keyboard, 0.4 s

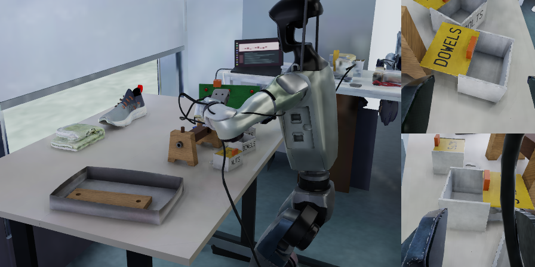R 189 469 1483, -60 18 -78, -80 -8 60, 44. L 84 440 1344, 42 49 77, 89 -7 -44, 60. Camera 549, 0 33 94, 100 0 0

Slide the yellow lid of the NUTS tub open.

R> a24 r3 s36 q2 l1 x12 L> a21 f12 s40 i2 e4 z14
